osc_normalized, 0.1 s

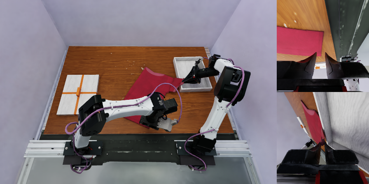R 408 -291 69, 23 73 -64, -20 -61 -77, 11. L 133 -21 84, 2 2 -100, -94 34 -1, 30. Camera -118 20 844, 49 -1 -87, 0 -100 2

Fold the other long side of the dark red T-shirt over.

[0.000, 0.000, 0.000, 0.000, 0.000, 0.000, 1.00, 0.001, 0.002, -0.021, 0.005, -0.002, 0.005, 0.31]
